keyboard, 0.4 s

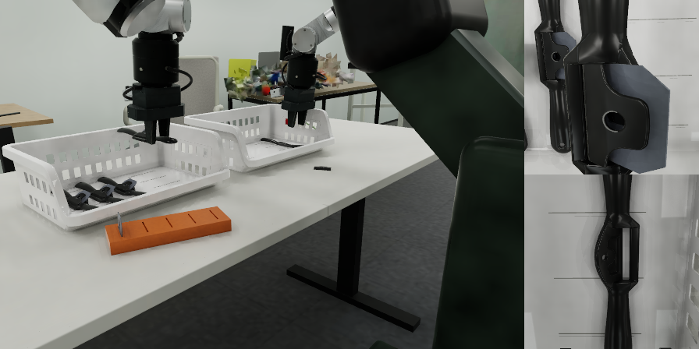R 106 219 1237, -8 99 7, 68 0 73, 38. L -217 177 838, -7 99 8, 68 -1 74, 21. Camera 307, 0 30 95, 100 0 0

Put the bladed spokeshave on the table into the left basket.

L> a10 f49 w10 x21
